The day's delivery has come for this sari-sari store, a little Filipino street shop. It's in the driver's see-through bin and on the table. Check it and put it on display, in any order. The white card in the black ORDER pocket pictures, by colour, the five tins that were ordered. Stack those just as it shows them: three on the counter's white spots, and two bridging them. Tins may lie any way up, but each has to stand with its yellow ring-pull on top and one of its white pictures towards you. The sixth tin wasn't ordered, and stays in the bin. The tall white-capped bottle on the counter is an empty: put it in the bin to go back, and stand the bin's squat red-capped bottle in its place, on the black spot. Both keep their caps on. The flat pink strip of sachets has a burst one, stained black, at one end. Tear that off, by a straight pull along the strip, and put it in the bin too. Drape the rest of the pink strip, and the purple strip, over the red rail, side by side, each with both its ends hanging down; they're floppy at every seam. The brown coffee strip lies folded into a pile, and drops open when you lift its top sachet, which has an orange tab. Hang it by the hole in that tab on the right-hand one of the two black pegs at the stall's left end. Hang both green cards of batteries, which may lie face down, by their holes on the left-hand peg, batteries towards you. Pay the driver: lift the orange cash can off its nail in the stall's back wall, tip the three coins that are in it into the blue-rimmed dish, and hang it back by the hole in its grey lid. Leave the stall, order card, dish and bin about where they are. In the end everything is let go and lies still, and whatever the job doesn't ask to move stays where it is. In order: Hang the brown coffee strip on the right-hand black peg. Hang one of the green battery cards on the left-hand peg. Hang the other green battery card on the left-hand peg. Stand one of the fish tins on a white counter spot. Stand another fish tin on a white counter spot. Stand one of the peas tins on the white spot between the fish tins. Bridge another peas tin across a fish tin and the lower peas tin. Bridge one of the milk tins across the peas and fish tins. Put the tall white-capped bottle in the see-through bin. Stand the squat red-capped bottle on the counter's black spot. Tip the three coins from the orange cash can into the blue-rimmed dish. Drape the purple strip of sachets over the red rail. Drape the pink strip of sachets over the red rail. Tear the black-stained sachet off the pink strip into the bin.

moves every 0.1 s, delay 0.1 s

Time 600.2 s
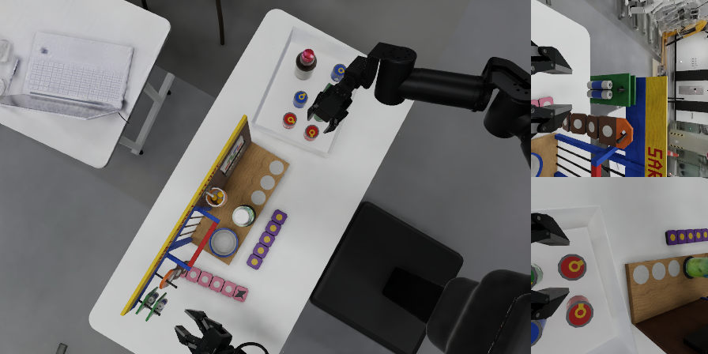C583 R538763320470586460421501561054e632687311 L449729186422545544549499587040e551701100

hold
hold
hold
R499504499
R498507498
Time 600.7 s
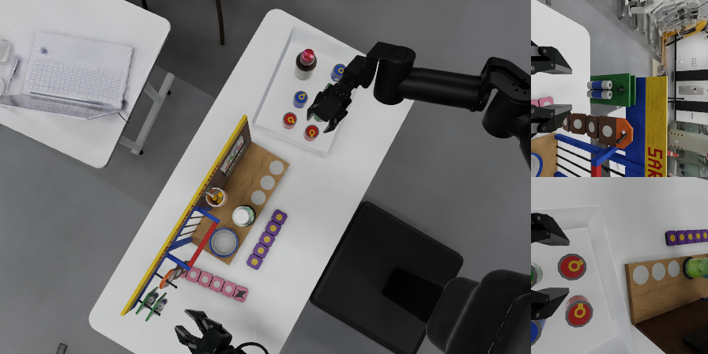C583 R537763320470586459420501561054e630687311 L449729186422545544549499587040e551701100

R497515496
R496523494500499500500
R496529491
R495532491500499499500
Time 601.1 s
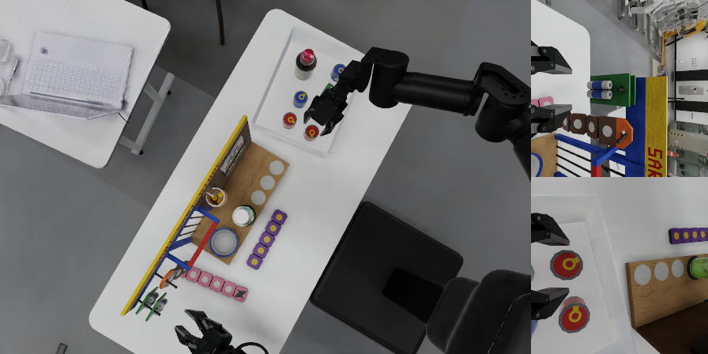C583 R535771318470586459420500560054e627690308 L449729186422545544549499587040e551701100

R497524493
R498514495
R499507499
R500504499
